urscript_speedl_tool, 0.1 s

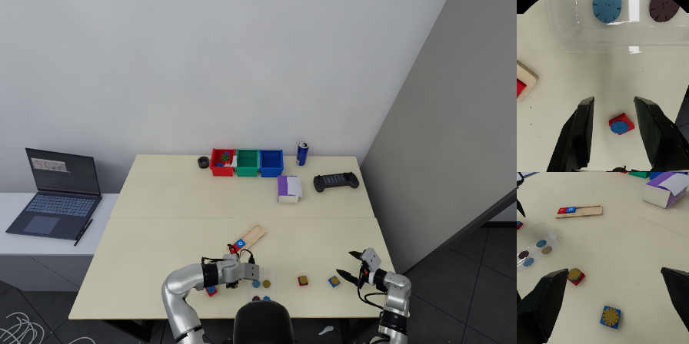R 296 871 346, -70 41 58, 67 11 73, 84. L -85 959 317, 0 100 5, -1 5 -100, 37. Camera 1029, 0 76 65, 100 0 0

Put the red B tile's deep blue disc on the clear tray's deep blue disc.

speedl(in_tool([0.000, 0.000, 0.000, 0.00, 0.00, 0.00]), a=5) # right
rq_move(0) # right
speedl(in_tool([-0.118, 0.017, -0.002, -0.01, 0.01, 0.05]), a=5) # left
rq_move(146) # left
